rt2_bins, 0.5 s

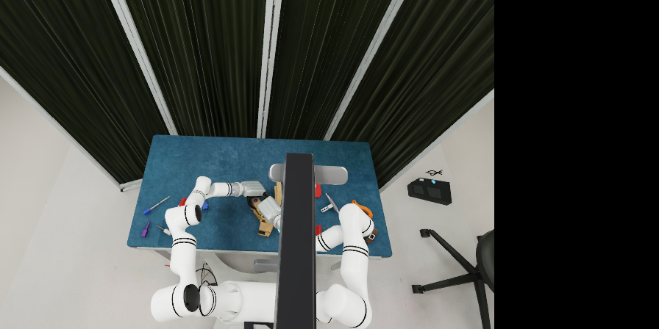R 363 -30 102, -1 -1 -100, 77 64 -1, 41, tips -10 71 133, -8 133 140, -15 90 84, -33 89 79, -52 94 76. L 414 7 83, -50 -25 -83, 54 -84 -7, 36, tips -7 65 136, -5 122 143, 5 84 86, 23 85 82, 42 91 79. Camera -11 51 1268, 48 1 -88, 4 -100 1

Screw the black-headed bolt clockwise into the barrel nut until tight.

0 128 130 129 129 127 230 135 128 128 128 128 128 128 128 128 128 128 128 128 128 128 128 128 128 128 128 128 128 255 128 128 128 128 128 128 128 128 128 128 128 128 128 128 128
